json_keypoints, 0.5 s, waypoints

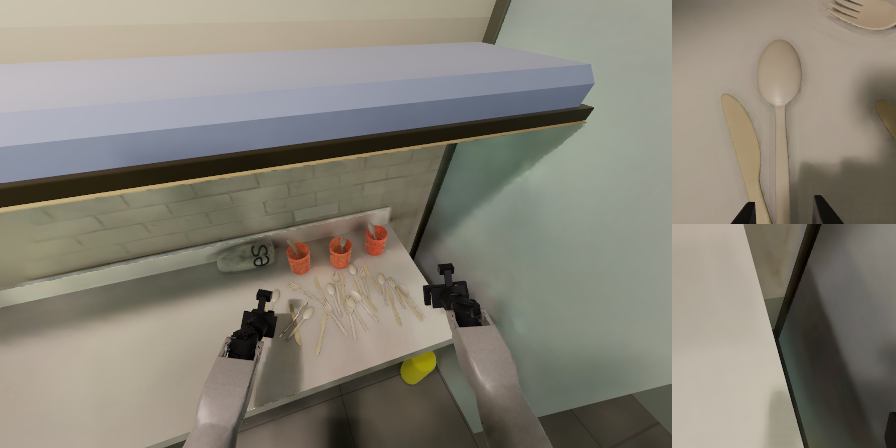R 596 -302 116, 77 -9 -63, 1 -99 16, 90. L 523 293 72, 72 1 -69, -12 -98 -14, 23. Base. Camera 157 61 849, 72 0 -70, 0 -100 0
{"right": {"points": [503.3, -290.6, 191.3, 595.3, -247.4, 107.3, 596.6, -355.6, 124.5]}, "left": {"points": [436.6, 291.3, 155.5, 520.5, 271.8, 69.2, 525.7, 313.9, 75.4]}, "base": [0.0, 0.0, 0.000]}

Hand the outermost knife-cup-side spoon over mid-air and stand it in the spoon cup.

{"right": {"points": [503.3, -290.6, 191.3, 595.3, -247.8, 107.3, 596.6, -355.2, 124.4]}, "left": {"points": [455.3, 293.2, 127.7, 539.3, 278.9, 41.4, 542.9, 314.1, 46.4]}, "base": [-0.3, 0.1, 0.000]}
